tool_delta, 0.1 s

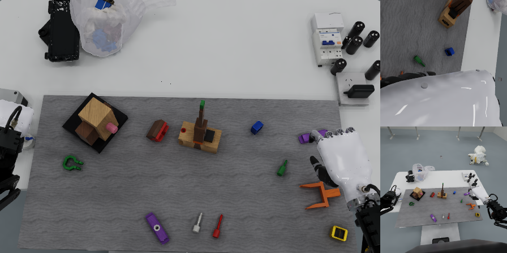R 258 781 248, -49 77 41, -16 -54 83, 30, tips -56 113 185, -63 167 204, -63 120 151, -83 124 141, -103 129 132. L -413 895 332, -10 99 0, 6 1 100, 45, tips 36 107 188, 38 186 198, 43 127 147, 64 131 139, 85 135 132. Camera 977, 0 93 36, 100 0 0

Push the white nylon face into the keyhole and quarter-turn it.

R500500500500500500503t500500500i500499500m500500500 L507500511499503501506t500500500i500500500m500500500
